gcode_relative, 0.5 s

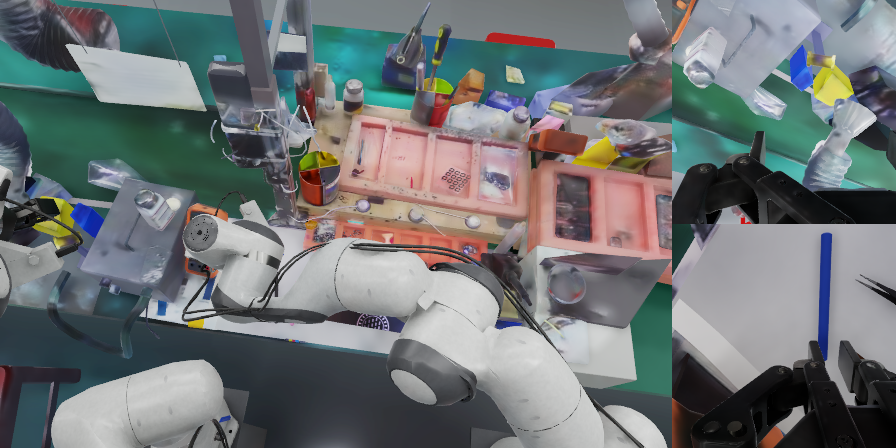R 358 305 33, 18 -7 -98, -78 -62 -10, 19. L 243 600 424, 38 26 -89, -57 82 0, 87. Camera -12 38 1136, 42 6 -90, 15 -99 0

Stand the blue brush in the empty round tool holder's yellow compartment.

T1 G91 G1 X-0.5 Y0.1 Z-11.9 A0.0 B0.0 C0.0 S19.0
